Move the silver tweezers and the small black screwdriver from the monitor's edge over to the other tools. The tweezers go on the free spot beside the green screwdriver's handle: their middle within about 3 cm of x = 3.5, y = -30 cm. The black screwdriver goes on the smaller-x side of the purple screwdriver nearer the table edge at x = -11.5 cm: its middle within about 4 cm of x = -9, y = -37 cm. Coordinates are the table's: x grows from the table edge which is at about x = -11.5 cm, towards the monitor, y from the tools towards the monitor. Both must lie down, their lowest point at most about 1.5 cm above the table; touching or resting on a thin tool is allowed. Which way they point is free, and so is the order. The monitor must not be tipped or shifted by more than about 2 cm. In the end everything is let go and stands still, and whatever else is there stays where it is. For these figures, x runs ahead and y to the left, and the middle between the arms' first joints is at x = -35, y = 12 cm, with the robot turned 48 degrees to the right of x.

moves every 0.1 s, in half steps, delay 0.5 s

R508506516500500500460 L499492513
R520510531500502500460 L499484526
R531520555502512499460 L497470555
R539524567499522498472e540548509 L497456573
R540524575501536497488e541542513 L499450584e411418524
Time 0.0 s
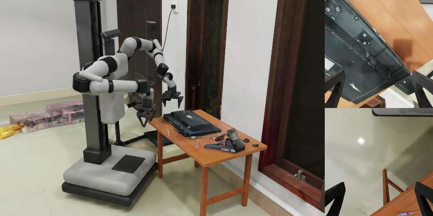C521 R480672646497600498534503594089e407604610 L516680734501600503405500532089e482593802

R548514572500544494500 L496452582e408426517
R551514564498554494500 L505458560
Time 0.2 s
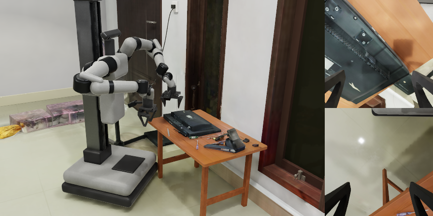C521 R481673649496600498534503594055e409608610 L515679736501600503405500532089e480591804

R539522582501558497500e548560527 L513464542500498494500
R536526581501562497500e555554533 L502486523
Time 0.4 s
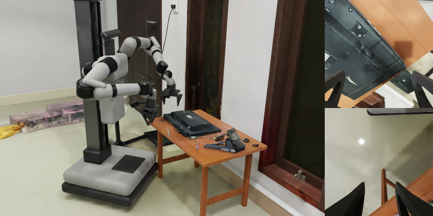C521 R484677655495600498542503591030e412613611 L514675742501600502406500533089e474585806

R544516573500562494500 L499496509
R551516569500562494500
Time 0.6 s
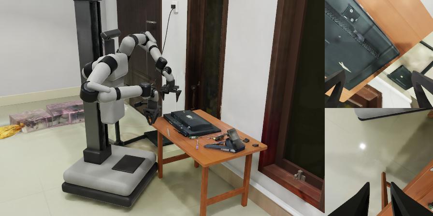C521 R490678661497600497557504582026e416619612 L512672750499600503405498533089e465578808

R541524577501558497500e590512548
R547522570500548496500e591506552
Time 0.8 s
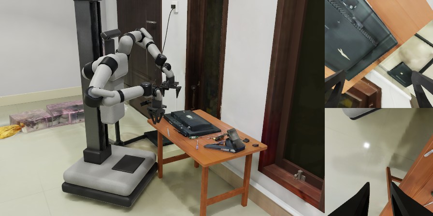C521 R492682669496600499574503568026e421626615 L514668754502600502405501532089e460575809

R555520567499542492500
R548534566500528494500
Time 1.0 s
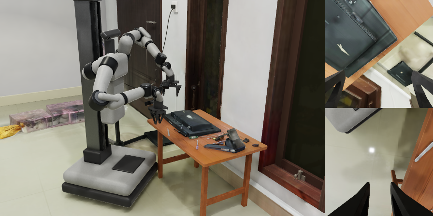C521 R497684676499600498587502549026e427631619 L514667755502600502405501532089e459574809

R532548565502514499500
R520554542502506499500e533510537 Le498492490
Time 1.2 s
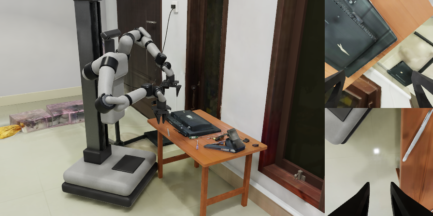C521 R499688684496600500596504529026e435634623 L514667755502600502405501532089e459574809

R508556523e520498518 Le498490488
R503528503 L515490494
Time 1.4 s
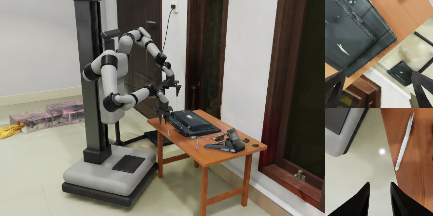C521 R505690690499600499599501513026e443635629 L514667755502600502405501532089e459574809

R506504500 L517488489500502494500
R503496503 L501502504
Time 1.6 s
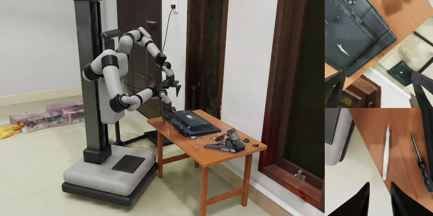C521 R509695696499600499600501508026e448638635 L514667755502600502405501532089e458574809

R503496501 L497506503
R503496501 L502502506
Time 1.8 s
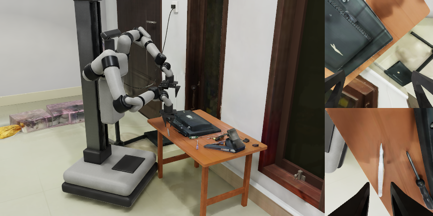C521 R508702699498600500600502508026e450639638 L511669757498600503405497530089e458573809

R503496501 L504498500
hold
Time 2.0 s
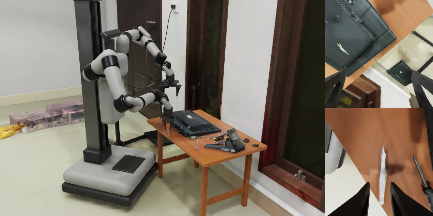C521 R509703698499600499600501507026e450639638 L514666755502600502405501532089e458573808

hold
hold
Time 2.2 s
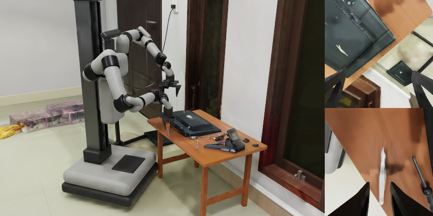C521 R509703698499600499600501507026e450639638 L513668756500600503405499532089e458573808

hold
hold
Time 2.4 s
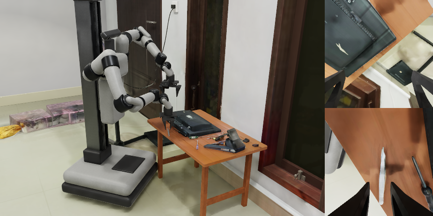C521 R509703698499600499600501507026e450639638 L514667756501600503405500532089e458573808

hold
R503508501500504500500
